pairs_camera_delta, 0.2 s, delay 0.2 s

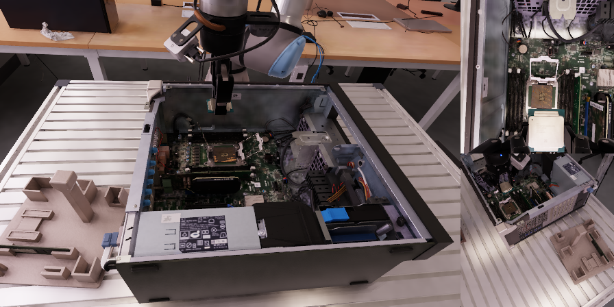R -23 -107 527, -7 69 72, 13 72 -68, 44. Camera 474, 7 -69 -72

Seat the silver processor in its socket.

position x=+13 y=+72 z=+75 rotation rx=+0.0 ry=+1.4 rz=+1.5 grip=-18
